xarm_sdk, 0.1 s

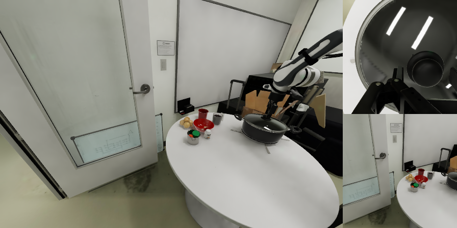R 594 -283 172, 0 0 -100, -39 92 0, 68. Camera 410 657 537, 72 -51 -47, -57 -82 1
arm.set_servo_cartesian([593.9, -283.5, 172.4, 180.0, 0.1, -157.3])
arm.set_gripper_position(649)

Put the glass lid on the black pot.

arm.set_servo_cartesian([589.7, -282.2, 192.3, 179.9, -0.1, -157.3])
arm.set_gripper_position(668)
